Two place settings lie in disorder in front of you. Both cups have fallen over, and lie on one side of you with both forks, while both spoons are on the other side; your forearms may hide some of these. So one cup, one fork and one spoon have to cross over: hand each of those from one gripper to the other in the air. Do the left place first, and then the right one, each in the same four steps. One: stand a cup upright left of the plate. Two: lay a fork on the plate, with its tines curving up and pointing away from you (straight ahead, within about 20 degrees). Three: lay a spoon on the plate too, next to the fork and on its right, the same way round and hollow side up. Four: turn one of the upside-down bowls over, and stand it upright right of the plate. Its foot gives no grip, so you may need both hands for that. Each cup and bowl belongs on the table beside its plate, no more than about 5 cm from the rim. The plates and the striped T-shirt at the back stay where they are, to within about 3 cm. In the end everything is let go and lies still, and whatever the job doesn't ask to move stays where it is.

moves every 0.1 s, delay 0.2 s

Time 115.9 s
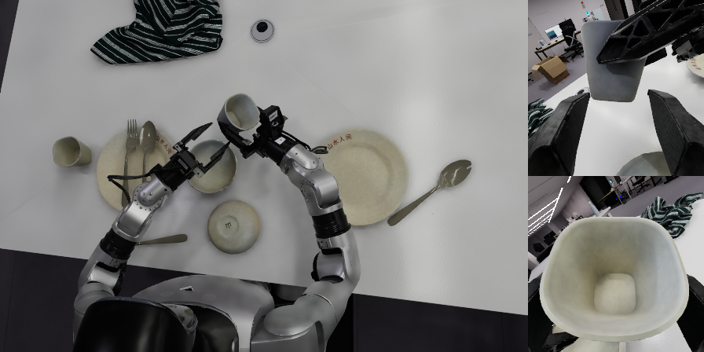C576 R452679310425510565558557558069e501679237 L444681300574511566560534427039e384677230

R512509487501499495490 L455505453486509516500
R519515480502499487490 L453507454485509518500
R521516476504498480490 L453507455486509518500
R523520472505497473490 L453506457486509518500
R524523471505497470490 L452506459487510519500
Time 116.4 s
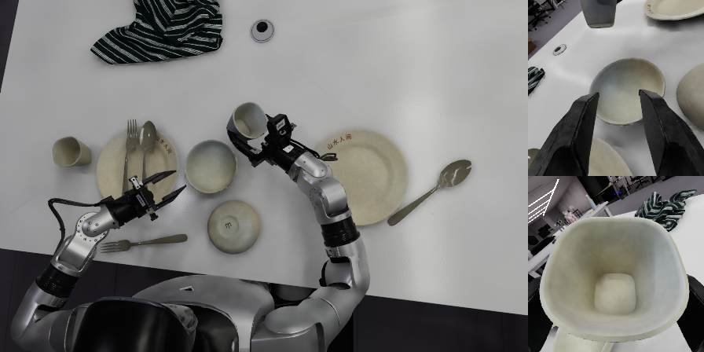C576 R457682305425516565562550560069e505679233 L422686278574545550541529414030e368659213

R522526473504497470490 L450508461488509520500
R520526476504497472490 L447509462489509521500
R517529483504498475490 L447513462489508521500
R514532487503498477490 L448515462489507519500
R509533494503499483490 L458517469492505514500
